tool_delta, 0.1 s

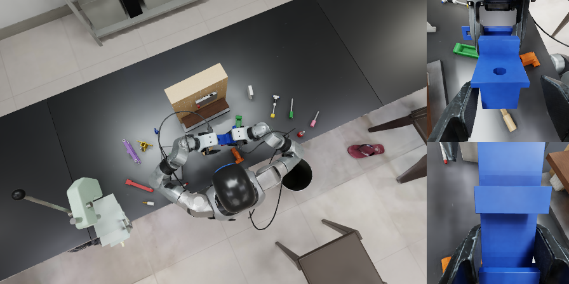R 58 1059 246, -79 60 -10, -19 -9 98, 41. L 7 1018 223, 75 64 17, 17 6 -98, 58. Camera 1189, -1 98 22, 100 1 0

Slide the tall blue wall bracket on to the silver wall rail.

R504501499500501499488 L506494494503501502499
